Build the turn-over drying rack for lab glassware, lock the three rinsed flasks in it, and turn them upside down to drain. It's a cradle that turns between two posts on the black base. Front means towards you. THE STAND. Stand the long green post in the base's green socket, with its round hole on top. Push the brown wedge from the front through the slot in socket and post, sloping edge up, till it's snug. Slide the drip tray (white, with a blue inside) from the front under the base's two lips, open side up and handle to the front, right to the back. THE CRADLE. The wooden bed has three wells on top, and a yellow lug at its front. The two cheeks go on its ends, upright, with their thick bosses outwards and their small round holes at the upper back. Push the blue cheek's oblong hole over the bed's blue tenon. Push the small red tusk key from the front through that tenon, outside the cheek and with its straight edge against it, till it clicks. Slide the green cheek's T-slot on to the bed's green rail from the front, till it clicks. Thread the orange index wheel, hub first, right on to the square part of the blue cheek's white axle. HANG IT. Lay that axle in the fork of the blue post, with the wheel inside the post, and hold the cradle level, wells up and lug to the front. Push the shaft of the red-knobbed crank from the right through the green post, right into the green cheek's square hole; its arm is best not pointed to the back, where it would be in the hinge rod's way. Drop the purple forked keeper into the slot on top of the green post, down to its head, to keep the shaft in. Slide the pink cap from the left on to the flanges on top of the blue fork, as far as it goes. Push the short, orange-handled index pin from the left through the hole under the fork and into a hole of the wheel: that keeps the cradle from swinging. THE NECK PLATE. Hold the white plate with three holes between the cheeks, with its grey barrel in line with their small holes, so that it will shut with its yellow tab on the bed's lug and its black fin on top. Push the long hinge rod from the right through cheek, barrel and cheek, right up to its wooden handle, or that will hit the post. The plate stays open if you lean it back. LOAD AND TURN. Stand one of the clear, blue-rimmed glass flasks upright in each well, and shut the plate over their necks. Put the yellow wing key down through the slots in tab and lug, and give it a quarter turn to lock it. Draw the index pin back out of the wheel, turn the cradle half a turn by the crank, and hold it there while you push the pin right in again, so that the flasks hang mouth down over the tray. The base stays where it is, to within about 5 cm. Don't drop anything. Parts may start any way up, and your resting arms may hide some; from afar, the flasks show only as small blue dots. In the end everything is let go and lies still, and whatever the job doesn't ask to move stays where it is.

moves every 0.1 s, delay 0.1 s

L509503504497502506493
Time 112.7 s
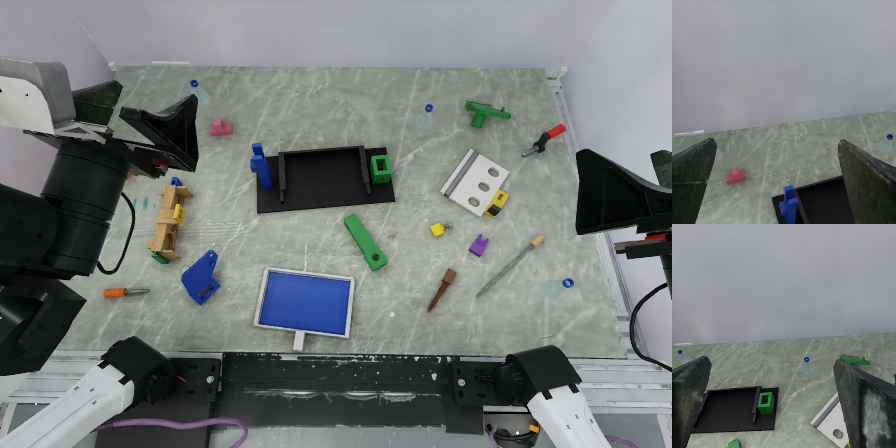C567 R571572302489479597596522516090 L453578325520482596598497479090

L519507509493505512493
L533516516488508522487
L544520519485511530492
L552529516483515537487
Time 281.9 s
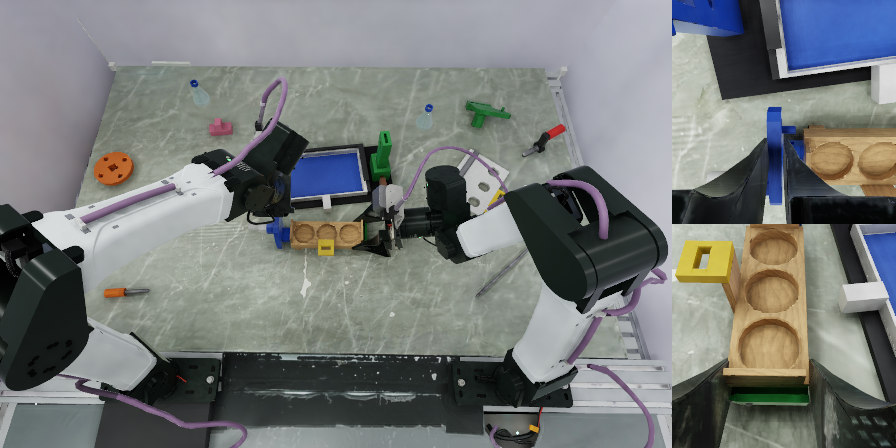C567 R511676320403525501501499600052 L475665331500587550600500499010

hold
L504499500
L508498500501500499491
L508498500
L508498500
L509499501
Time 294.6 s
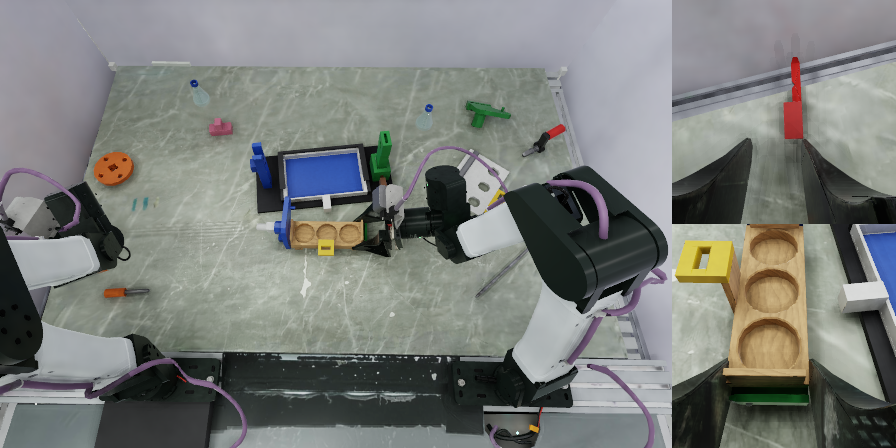C567 R511676320403525501501499600052 L370677312416552518524505597036

L497502511505503500500
L497502511505503499500
L498502510504503499500
L499502509503503498500
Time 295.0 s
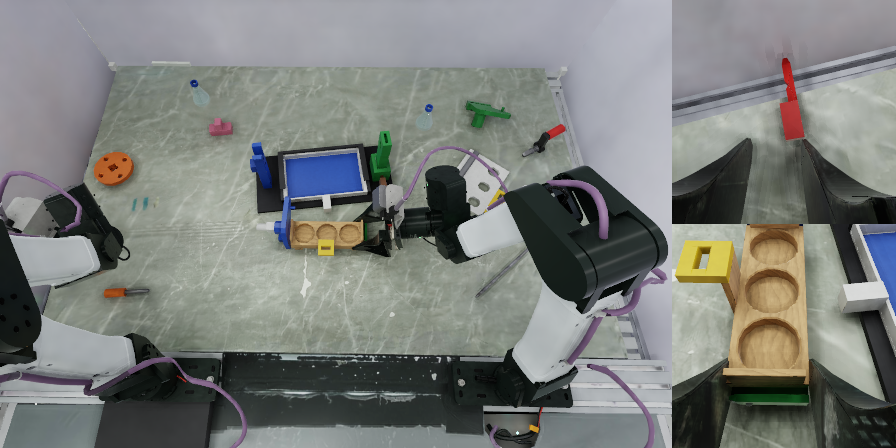C567 R511676320403525501501499600052 L369678313416550519523503597035

L501502508502503498500
L502502508502503498500
L502502507502503498500
L502502508502503498500
L502502507502503498500
L502502507502503498500
L502502507502503498500
L502502507502503498500
L502502507502503498500
L502502507502503498500
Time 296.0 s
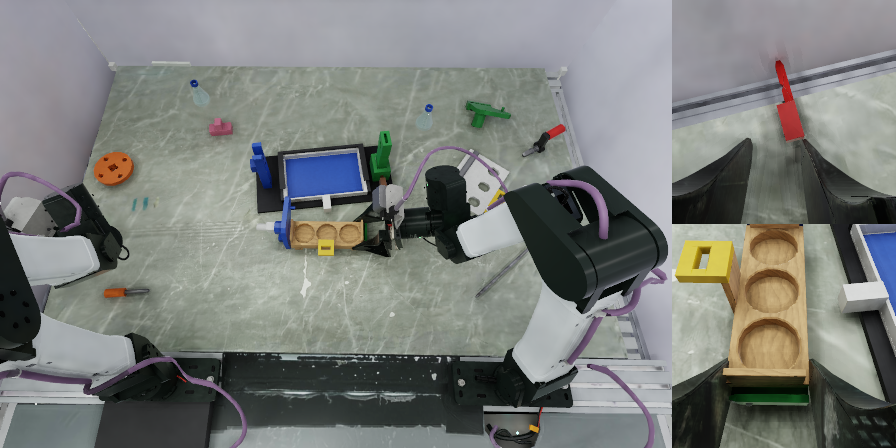C567 R511676320403525501501499600052 L369678313416550519524502597035

L502502506501502498500
L502502504
L502502503
L502502503
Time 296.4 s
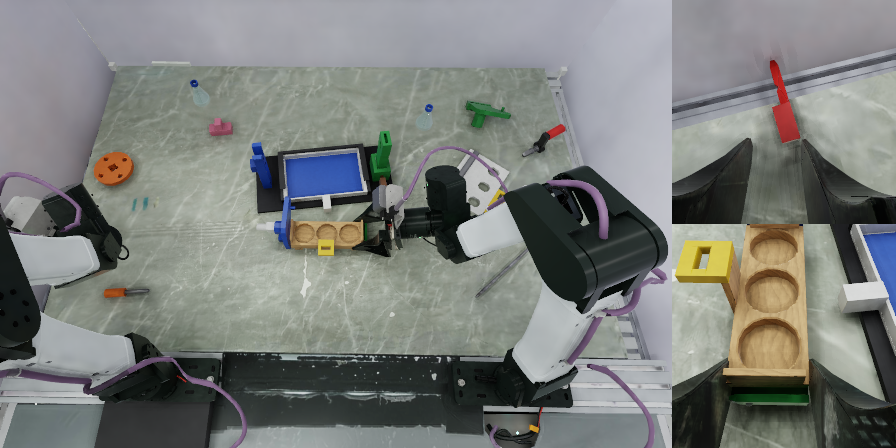C567 R511676320403525501501499600052 L369678314416550521525501597035

L501500501500501500500
L500497500500500500500
L500498500500500500465
L500498500500500500465
L500498499500499500477
L497498497501497501500
